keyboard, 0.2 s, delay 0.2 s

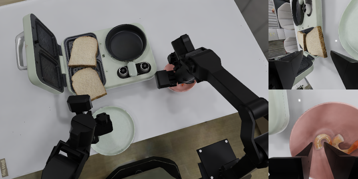R 156 731 281, -12 98 16, 97 8 21, 25. L -160 647 160, -7 57 82, 4 82 -57, 64. Camera 766, -1 95 32, 100 1 0

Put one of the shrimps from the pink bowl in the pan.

R> d2 f3 w2 x5
